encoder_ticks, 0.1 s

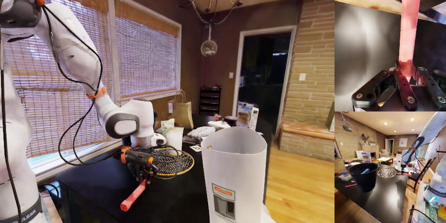R joints -18 -4 1 -159 -2 155 -38, 370 -114 102, -1 -1 -100, -40 92 -1, 25. Camera 8 -600 539, 70 68 -22, 70 -71 1
1844,2002,2056,244,2021,3810,1618,25

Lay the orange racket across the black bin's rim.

1845,1989,2057,238,2025,3806,1614,0
